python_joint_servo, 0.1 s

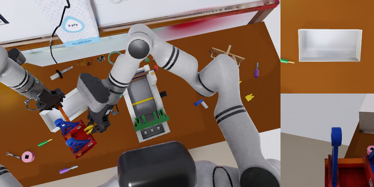R joints 85 102 -104 -62 103 91 -45, 221 135 290, -41 56 -72, 89 41 -19, 20. L joints -62 -66 106 67 88 115 -240, 323 245 253, -17 -12 -98, 43 -90 4, 9. Camera 118 7 975, 25 -6 -97, -22 -97 0
right.servo_j([1.487, 1.779, -1.810, -1.083, 1.792, 1.595, -0.781])
right.gripper.move(0.020)
left.servo_j([-1.086, -1.150, 1.852, 1.175, 1.534, 2.011, -4.193])
left.gripper.move(0.009)

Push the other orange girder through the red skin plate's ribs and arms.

right.servo_j([1.486, 1.780, -1.808, -1.083, 1.792, 1.593, -0.783])
right.gripper.move(0.000)
left.servo_j([-1.172, -1.142, 1.903, 1.147, 1.493, 2.001, -4.226])
left.gripper.move(0.000)
